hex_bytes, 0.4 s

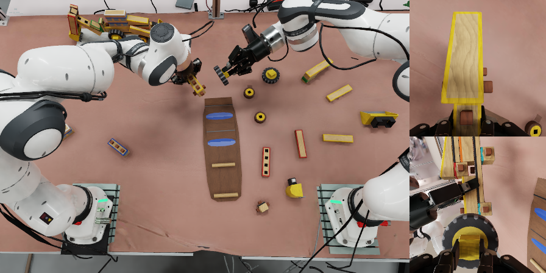R 64 828 536, -83 32 -46, 44 88 -17, 28. L -81 901 553, 15 97 17, 81 -22 54, 32. Camera 1057, -2 95 31, 100 3 0

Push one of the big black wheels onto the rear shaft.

800800800800800800FEA8588877EA7A07EC840FFD
